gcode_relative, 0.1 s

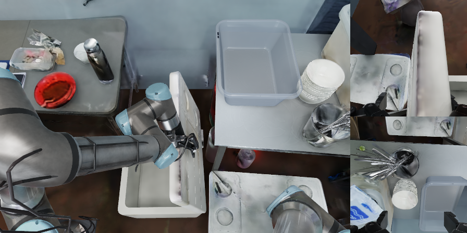R 371 -463 1218, 48 -2 -87, 2 100 -1, 88. L 314 26 793, -41 -24 -88, -9 97 -22, 87. Camera 6 -1 1728, 46 6 -89, 3 -100 -5

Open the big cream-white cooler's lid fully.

T2 G91 G1 X0.4 Y-5.5 Z0.8 A0.4 B-0.4 C0.2 S87.6
